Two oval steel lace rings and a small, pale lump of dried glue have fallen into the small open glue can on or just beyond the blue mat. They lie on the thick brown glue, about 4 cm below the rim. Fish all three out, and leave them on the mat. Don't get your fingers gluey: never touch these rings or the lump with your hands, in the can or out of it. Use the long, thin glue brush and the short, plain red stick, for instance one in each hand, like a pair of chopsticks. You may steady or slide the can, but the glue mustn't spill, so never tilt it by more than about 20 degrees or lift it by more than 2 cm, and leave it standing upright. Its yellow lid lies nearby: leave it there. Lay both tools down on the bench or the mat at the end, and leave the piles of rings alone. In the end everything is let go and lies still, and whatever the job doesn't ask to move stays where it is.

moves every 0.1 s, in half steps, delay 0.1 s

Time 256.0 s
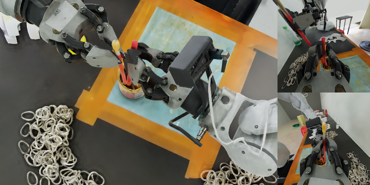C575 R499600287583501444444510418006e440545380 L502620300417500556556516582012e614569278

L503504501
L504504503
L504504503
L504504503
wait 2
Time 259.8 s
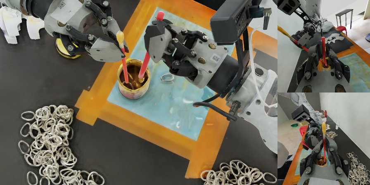C575 R501600291581499441441504419006e439545384 L511609305419503559556531577012e626561275

R518508531493502504495 L507480453512502492490
R520512526492502506495 L495490455512500492490e491504500
R525516527488504511495 L490494460521502489490e480510501
R524516528490502507495 L488494464516500492490
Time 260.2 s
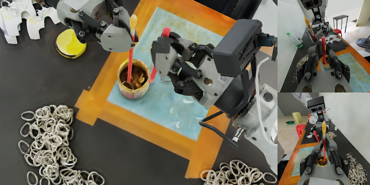C575 R505602296580499440440493420006e439546387 L512606296420501561560516578012e625560274

R518514522494502505495 L486498473512502492490
R515514515494502505495 L484496474514502493490
R515514515497502506495 L484496474512502494490
R511512512496502505495e499512516 L487498480509502495490
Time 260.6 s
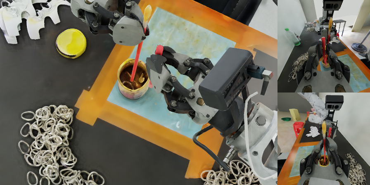C575 R508604299579500438439487422006e438548389 L510606292422500562562504578012e621561274

R510508511496502505495e500512513 L489496483507500496490
R505506504 L493498490
R502506504 L495498496
R501512502 L497496499e489486492
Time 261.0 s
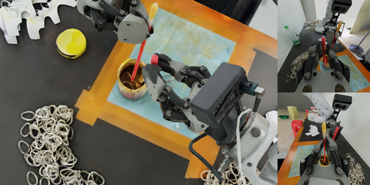C575 R510606300578500438439484423006e438549390 L509606290422499562562501578012e618561274

R501510502 L497496499e489482492
R501506502
R501506502 L497496499
R501508502
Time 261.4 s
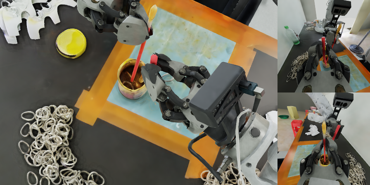C575 R510607300578500438439484423006e439550390 L509606290422499562562501578012e617559273

R501508502
R501504502
R501504502 Le493490495
R501504502 Le494492497
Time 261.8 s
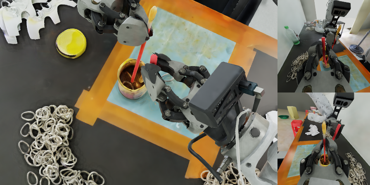C575 R510607300578500438439484423006e439550390 L509606290422499562562501578012e617559273

hold
R501504502
hold
hold
hold
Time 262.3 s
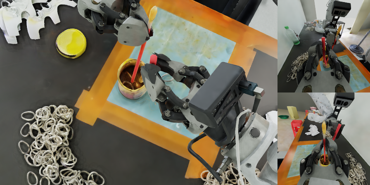C575 R510608300578500438439484423006e439550390 L509606290422499562562501578012e617558272

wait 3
R498500501
R498496501
R497496499
R494498497
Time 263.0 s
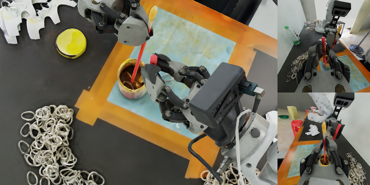C575 R510607300578500438439484423006e439550390 L509606290422499562562501578012e617558272

R493498495
R494498492
R494498492
R492498493
